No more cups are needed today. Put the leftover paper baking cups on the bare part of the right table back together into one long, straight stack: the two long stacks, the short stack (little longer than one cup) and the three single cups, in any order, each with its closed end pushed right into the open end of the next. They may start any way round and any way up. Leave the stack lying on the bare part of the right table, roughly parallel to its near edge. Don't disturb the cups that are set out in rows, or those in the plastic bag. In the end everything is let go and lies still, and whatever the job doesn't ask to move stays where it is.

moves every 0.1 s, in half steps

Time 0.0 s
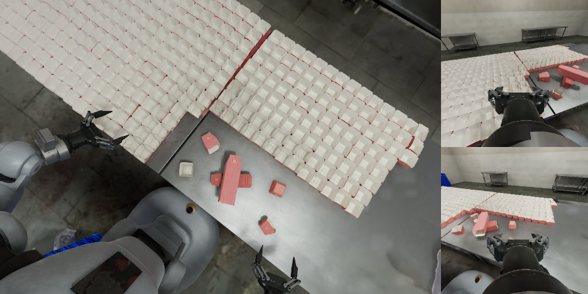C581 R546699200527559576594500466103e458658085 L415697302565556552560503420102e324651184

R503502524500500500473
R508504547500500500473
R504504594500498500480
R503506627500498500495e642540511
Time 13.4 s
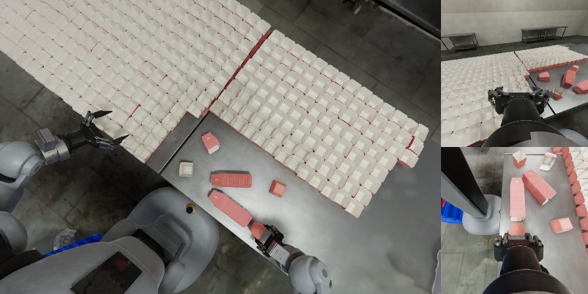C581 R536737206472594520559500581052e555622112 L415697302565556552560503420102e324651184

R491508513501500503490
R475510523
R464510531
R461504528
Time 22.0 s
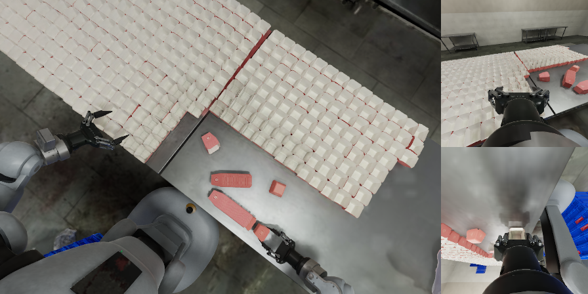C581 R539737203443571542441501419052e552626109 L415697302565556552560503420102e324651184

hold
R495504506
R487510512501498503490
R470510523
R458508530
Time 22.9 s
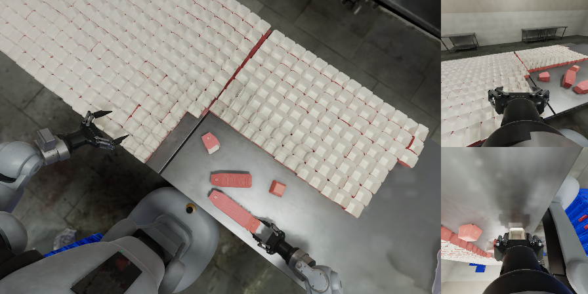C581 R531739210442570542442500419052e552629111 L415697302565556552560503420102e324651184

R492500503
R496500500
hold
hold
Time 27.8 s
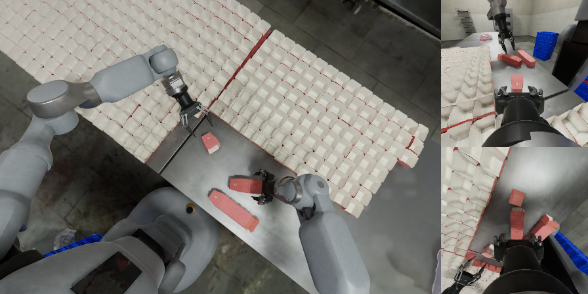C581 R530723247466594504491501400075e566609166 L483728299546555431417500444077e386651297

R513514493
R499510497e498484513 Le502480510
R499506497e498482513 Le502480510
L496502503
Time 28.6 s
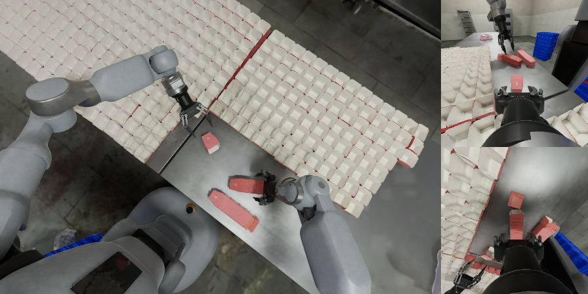C581 R530725247466594504490500400075e565608167 L483729298546555430417500444077e386649298

hold
hold
hold
R496510500 L506506492
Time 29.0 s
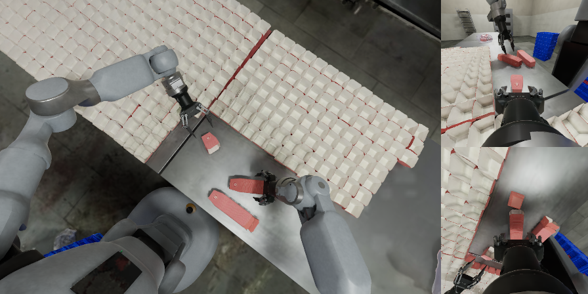C581 R530725247466594504490501400075e565608167 L483729298547555431417500444077e386649298

R493522501 L513512484
R485544499 L522528464
R479560498e494506539 L531542446
R479556498e492500543 L527538446e513508497
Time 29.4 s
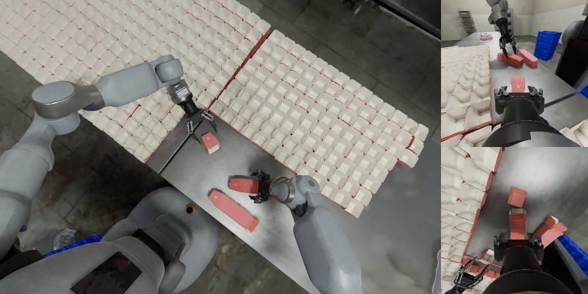C581 R527734248466594504490501401075e565610171 L488734292547555431417500444077e388651297

R487546495 L521528459e510502498
R494528499 L513516478
R496518496 L511510483
R500506500e496486516 L503508490
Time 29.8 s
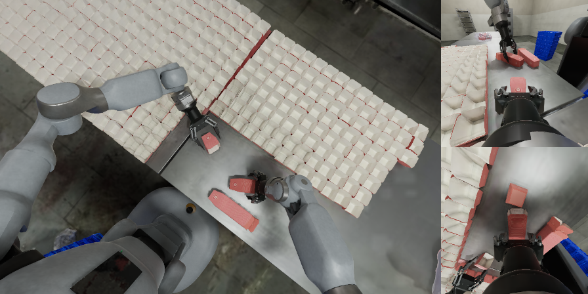C581 R525739247466594504490500401075e564611175 L491737288547555431417500444077e390651297

Re496484516 L500506496
L500504496
L500504496
L500504496
L500504496
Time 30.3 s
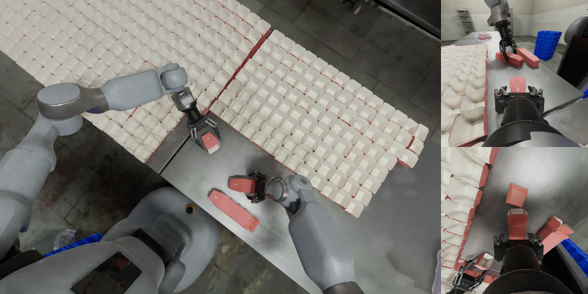C581 R525739247466594504490500400075e563609177 L491737288547555431417500444077e390652297

hold
hold
hold
hold
R500500500500500500467 L500500500500498500468
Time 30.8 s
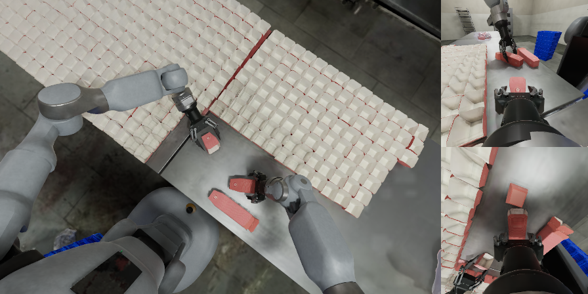C581 R525739247466594504490500400071e563609177 L491738287547555431417500444072e390652297

R500500500500500500467 L500500500500498500467
R500500500500500500476 L497498501500500500476
R500500500500500500489 L498498504500500500491
R500500500500500500489 L498500504500500500491
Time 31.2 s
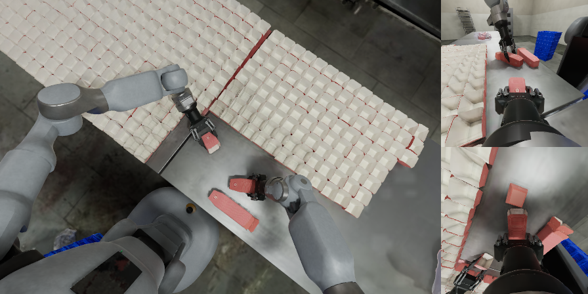C581 R525739247466594504490500400054e563609176 L491738287547555430417500444054e389652297

R500500500500500500489 L501500503500500500491
R500486500 L502484501
R500472500 L503468499503500499490
R507430490500506500490 L539460475523522480490
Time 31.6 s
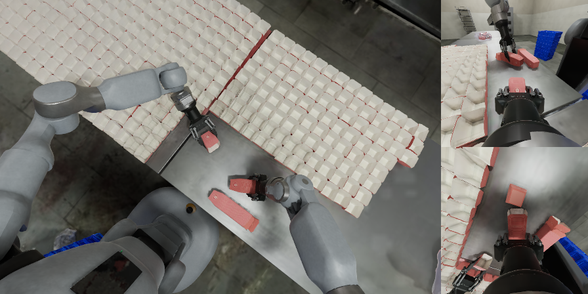C581 R526735246466594503490499401054e564606174 L491735287546557432416503446054e389650297

R516394481500512500490e508430439 L576460447543544463490
R543400459503516499490e508432408 L600454421548556455490
R565428434503516499490 L596458421549558455490
R583476412500518500490 L592464428550556458490
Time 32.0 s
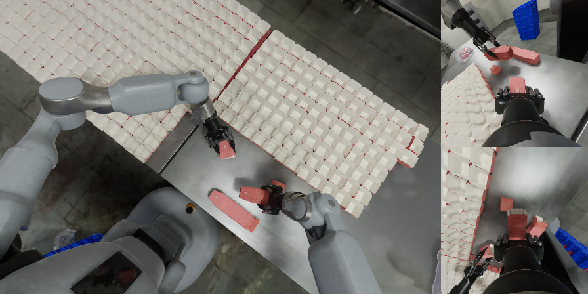C581 R536719237467594508479501402054e565597157 L509728276540568439410542488054e396647299

R587504416502516501490 L592464428548554457490e553504493
R589524413499516502490 L590468429548554457490e551512488
R592530414500516500490 L588472428547554456490
R583528428500514500490 L586474431548556457490
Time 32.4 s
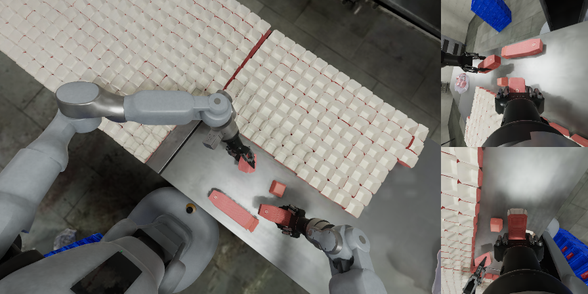C581 R553723220467594511469501405054e564598140 L528724265541577451433562541054e407647297

R572522438500512500490 L582476436548554457490
R548514462500506500490e496496482 L576482438548554459490
R529508474e499490497 L571490439548554459490e551476497
R513500493 L566492444550554458490e551462501
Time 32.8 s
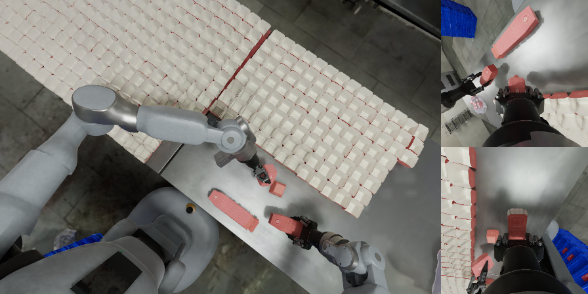C581 R562726212468594512466500406054e564599135 L544721255550579464476553582054e417646295

R506500501 L560498452552554459490
R501500503 L553504453549554460490
L549506455549554460490
Re500482513 L539510468546550463490e539460497
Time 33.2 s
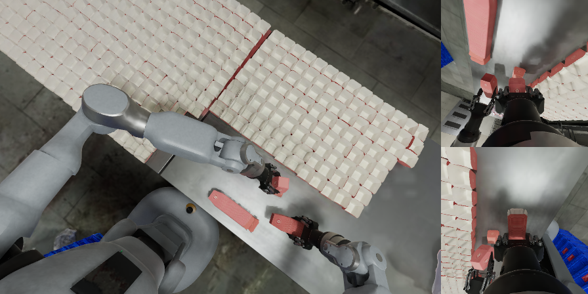C581 R562726212468594512466501406054e564598136 L556722247561574471523518596054e424640295

Re501478516 L532512471544546466490e536466496
L516520490527524482490
L502522492506506496490
L501512498
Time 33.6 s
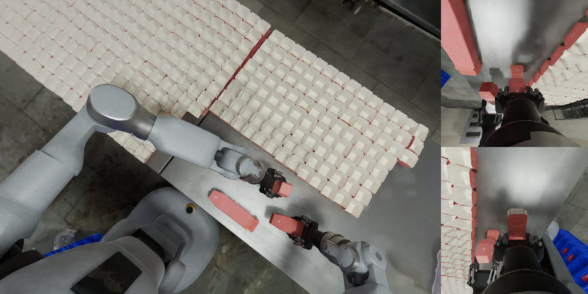C581 R562726212468594512466501406054e564596138 L558725245565571473538499592054e428637294

L501504498
L502500496
L502500496
L502500496
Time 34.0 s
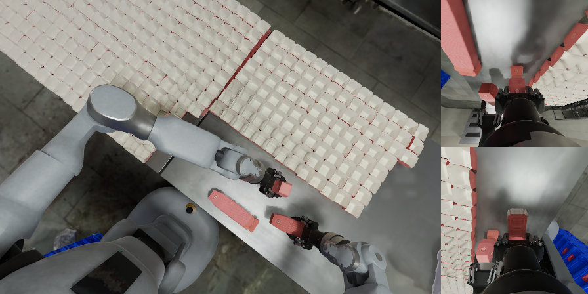C581 R562726212468594512466501406054e564596138 L558725245565571473538499592054e428637294

L502500496
hold
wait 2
L499508497497500501490
L498516499
